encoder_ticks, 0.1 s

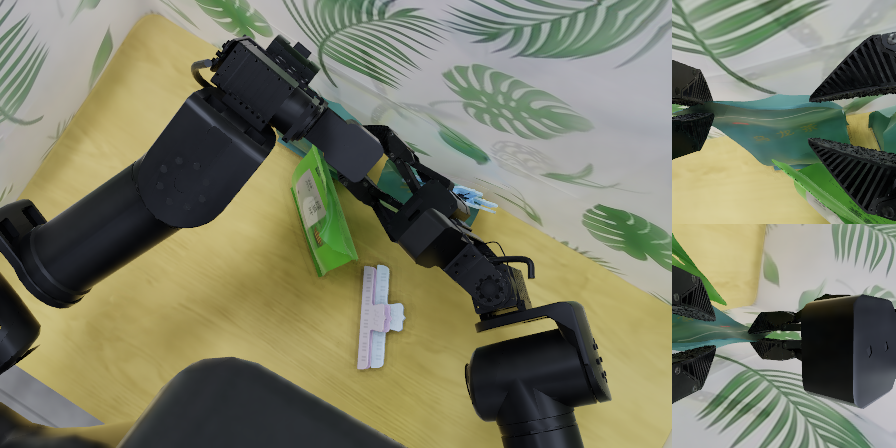R joints -7 -20 42 -96 9 -3 29, 372 136 241, 31 91 -28, 92 -21 33, 24. L joints 2 22 -20 -122 -94 17 -92, 408 251 226, 38 21 -90, -92 19 -34, 3. Camera 163 31 987, 15 9 -98, 52 -85 0
1972,1818,2531,950,2147,2020,2384,24,2071,2301,1824,662,983,2241,998,3

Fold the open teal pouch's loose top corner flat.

1951,1820,2540,976,2145,2004,2394,24,2073,2294,1814,664,972,2243,1003,0
